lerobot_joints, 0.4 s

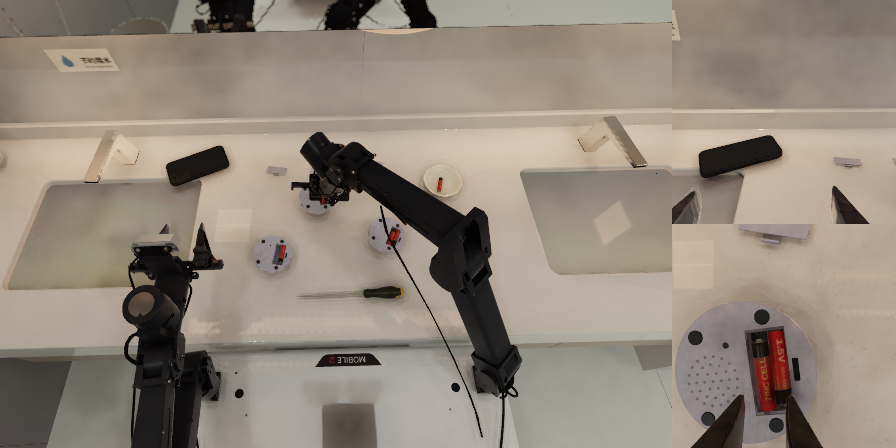R joints 43 128 121 -58 9 40, 411 39 74, 37 17 -91, 4 -99 -16, 20. L joints 7 15 15 1 7 -2, 258 311 191, 100 -1 -2, -1 -100 4, 64. Camera -80 21 826, 48 -1 -88, -2 -100 -1
{"right_j1.pos": 42.6, "right_j2.pos": 128.1, "right_j3.pos": 120.7, "right_j4.pos": -58.2, "right_j5.pos": 8.8, "right_j6.pos": 39.8, "right_grip.pos": 23, "left_j1.pos": 6.7, "left_j2.pos": 15.2, "left_j3.pos": 14.9, "left_j4.pos": 1.0, "left_j5.pos": 7.0, "left_j6.pos": -2.4, "left_grip.pos": 73}

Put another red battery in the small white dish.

{"right_j1.pos": 40.5, "right_j2.pos": 134.7, "right_j3.pos": 129.7, "right_j4.pos": -59.7, "right_j5.pos": 5.0, "right_j6.pos": 31.6, "right_grip.pos": 23, "left_j1.pos": 6.7, "left_j2.pos": 15.2, "left_j3.pos": 14.9, "left_j4.pos": 1.0, "left_j5.pos": 7.0, "left_j6.pos": -2.4, "left_grip.pos": 72}
